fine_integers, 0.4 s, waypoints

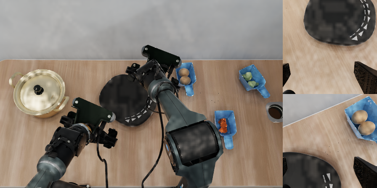R 361 -74 89, 44 -5 -90, -34 -93 -11, 100. L 206 97 86, 52 -16 -84, -39 -92 -7, 100. Camera -120 -42 976, 44 1 -90, 1 -100 0
36073,-7431,8949,-29778,5670,-7046,9980,20618,9716,8618,29025,-6197,8785,9980

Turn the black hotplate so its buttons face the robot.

39362,-4248,6083,-30528,7375,-5649,9980,21050,7894,6896,29335,-7128,6228,9980
